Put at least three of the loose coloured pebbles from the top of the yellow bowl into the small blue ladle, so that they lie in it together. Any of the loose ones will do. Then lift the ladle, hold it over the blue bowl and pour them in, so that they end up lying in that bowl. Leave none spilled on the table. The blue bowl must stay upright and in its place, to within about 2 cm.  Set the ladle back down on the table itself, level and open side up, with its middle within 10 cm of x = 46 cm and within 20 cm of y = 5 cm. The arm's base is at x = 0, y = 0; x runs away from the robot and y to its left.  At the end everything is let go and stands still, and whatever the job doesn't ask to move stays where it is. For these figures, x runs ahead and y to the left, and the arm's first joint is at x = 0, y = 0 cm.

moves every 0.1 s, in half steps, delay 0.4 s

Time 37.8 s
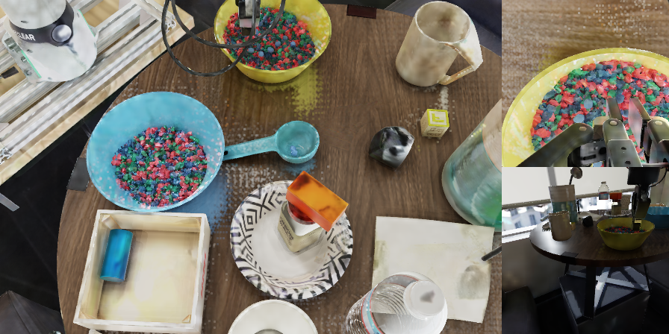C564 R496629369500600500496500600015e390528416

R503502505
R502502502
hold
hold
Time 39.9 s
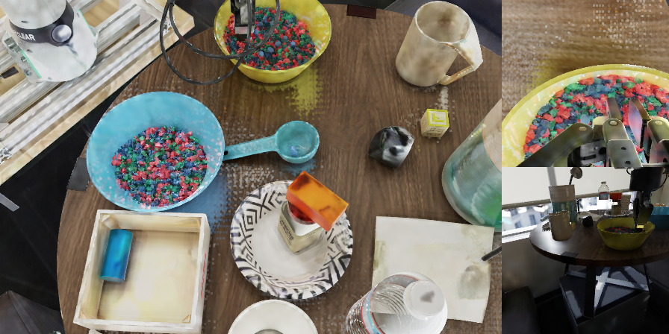C564 R494633370499600501494499600015e390528416

R500508500
R500506502
R500506502
R500506502
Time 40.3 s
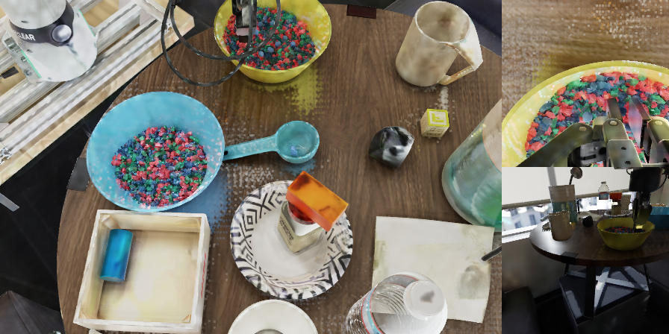C564 R495633369501600501494499600015e390528415

R498506502500500502485
R498506502500500502485
R498506502500500502489
R498504500500500502493
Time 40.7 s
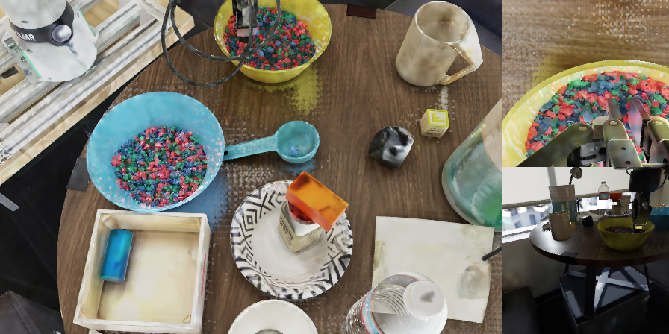C564 R495634369501600500495500600015e391528415

R498504500500500502493
R498504500500500502493
R498504500
R498504500
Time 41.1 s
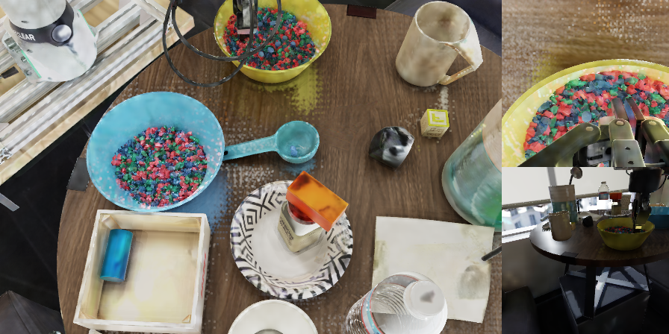C564 R495634369501600500494500600007e391528415

R498504500
R498504500
R498504500
R498504500
R498504500
R498504500
R498504500
R498504500
R498504500
R498504500
R498482498
R499462496
R503426486498500502493
R507390475496500501493
R518392446494502501493
R523410421492502500493
R525438401489500502493
R517462420493500505493
R524478417493498507493
R529484412493498507493
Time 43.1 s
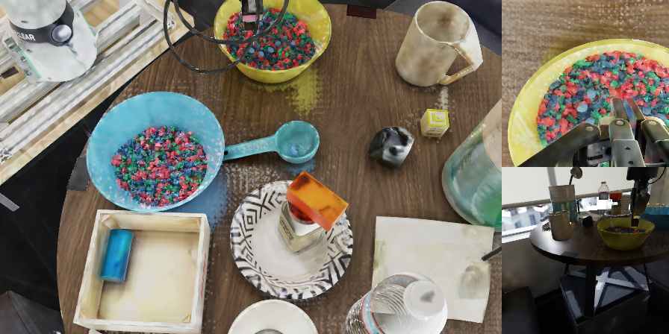C564 R497625367502600500495500600007e390528415

R536484399493498505493
R531482414493498503493
R534482409493498503493
R539482404491498502493
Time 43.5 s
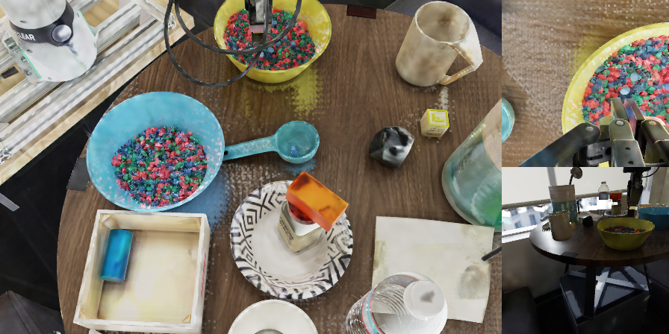C564 R500622357502600496496504600007e394528412

R543482394490498500493
R535482411492498500493
R536490407492498500493
R537494403489498502493
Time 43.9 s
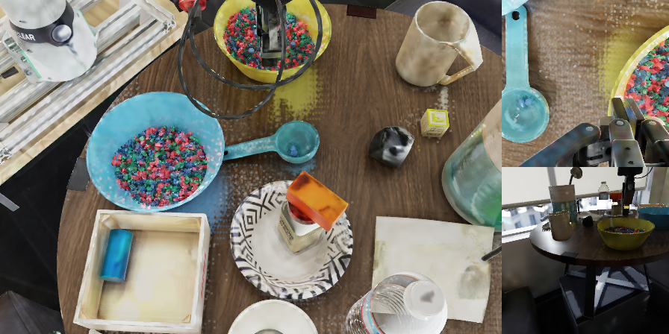C564 R504623347501600495496505600007e401528407

R540498398489498502493
R533494415492498500493
R524510435494498501493
R515518452494498501493
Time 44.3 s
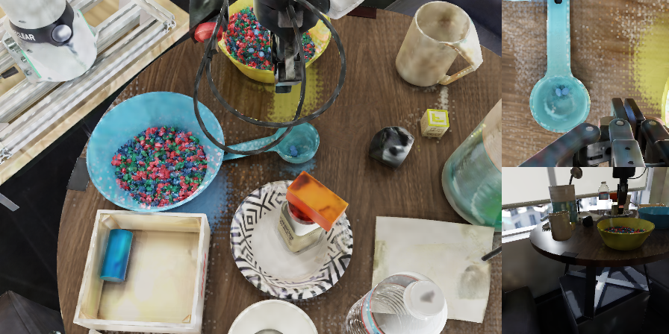C564 R508624336501600493496507600007e407529401

R509522463494498501493
R506518469494498501493
R501512472494498501493
R499502475494500501493
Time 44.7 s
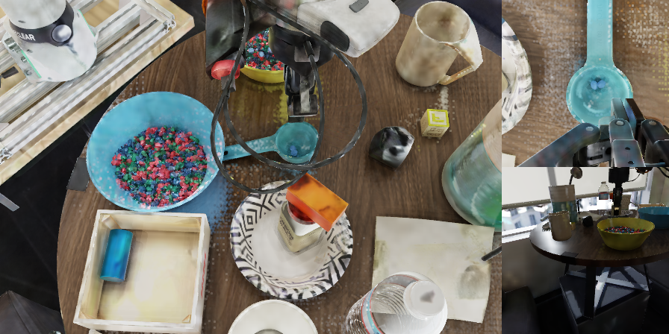C564 R512628327501600491496509599007e413531396

R496498477494500501493
R494496478494500501493
R494498480494500501493
R494500480494500501493
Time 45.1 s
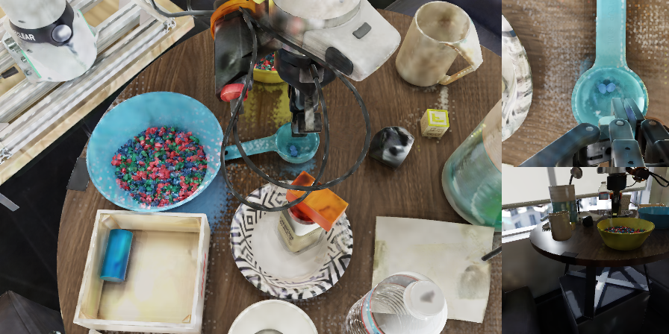C564 R513634325501600491495509599007e416532393

R493502482494500501493
R493498482494500501493
R494492480494500501493
R494486480494500501493
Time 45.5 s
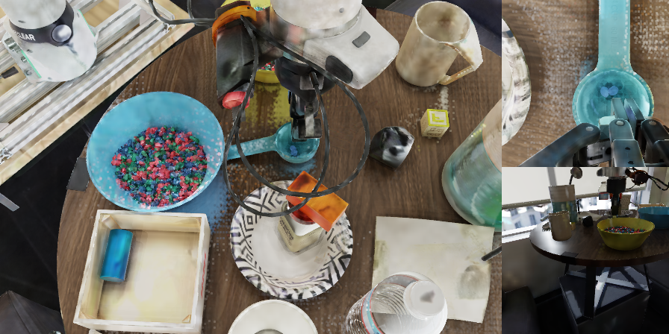C564 R513636325501600491495509599007e416533393

R496482481494500501493
R496482481494502499493
R496482481494502499493
R495482483
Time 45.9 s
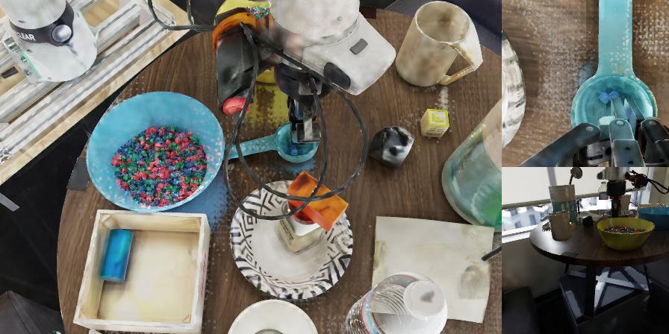C564 R513638325500600491495509599007e417533392

R496484489
R499486496
R500490500
R500494502
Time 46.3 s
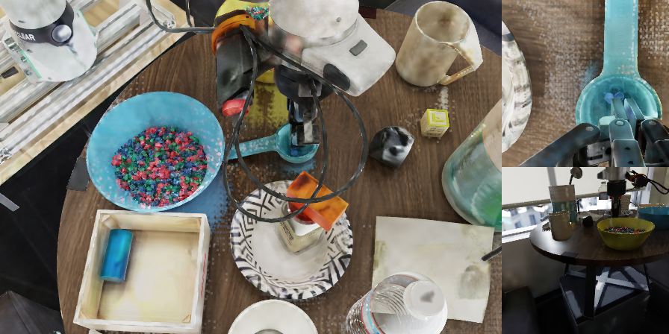C564 R513638324501599489495511599007e417533392

hold
hold
R499502504
R499502504
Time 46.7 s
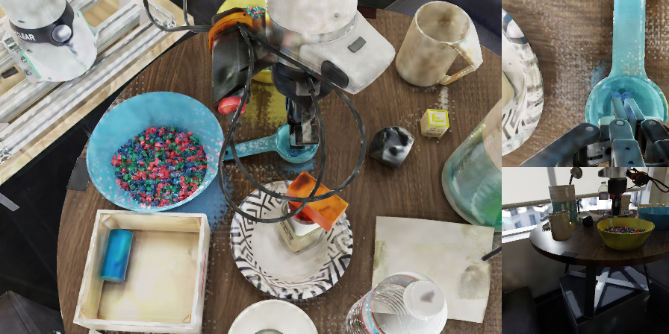C564 R513636322501599488495512599007e416532392

R499502504
R499502504
hold
hold
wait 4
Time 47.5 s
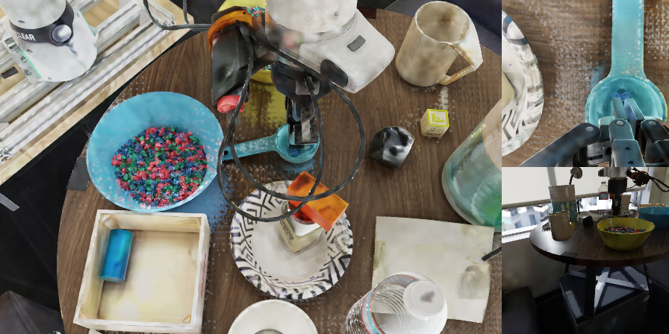C564 R512636323501599488496512599007e416532393

hold
R500500498500500500514
R500500498500500500508
R500500498500500500507
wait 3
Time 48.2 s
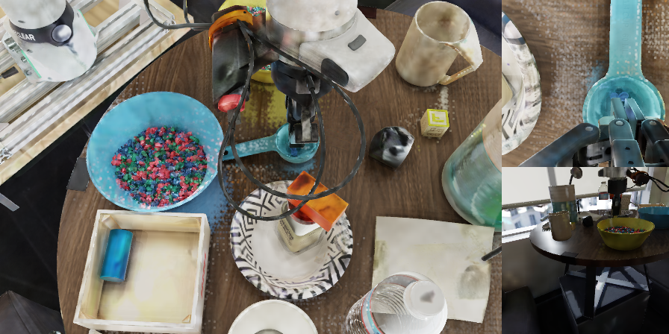C564 R513636323501599488496512599012e416532393

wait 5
R498480500
R496460499
R476446497503498493527
R457440500507498483527
R442460503513496474524
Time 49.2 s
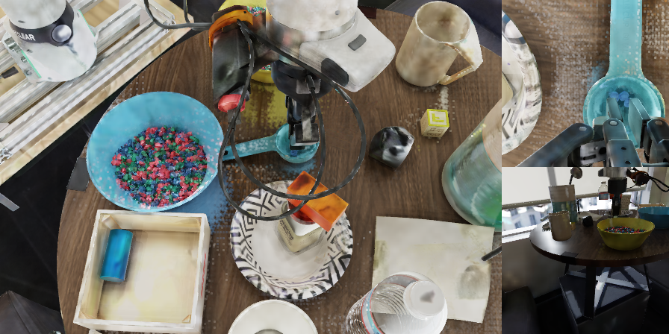C564 R513636323501599488496512599015e416532393

R433484508516496470515
R437504510513494472506
R449514513509494473500
R465514514506496479500
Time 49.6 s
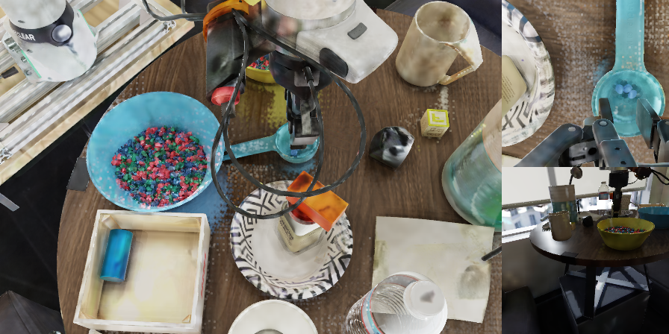C564 R511630321504599489497511599031e414531394

R477514514504496480500
R486516512503496482500
R488518510503496482500
R488518508503498482500
